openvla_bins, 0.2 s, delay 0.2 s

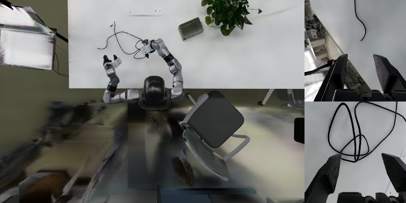R -52 -393 1208, -55 -17 82, -43 -78 -46, 64. L -316 -301 1168, -34 -70 63, 25 58 78, 40. Camera 1333, 0 3 -100

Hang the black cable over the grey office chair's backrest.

127 125 136 134 138 130 140 128 128 128 128 128 128 128
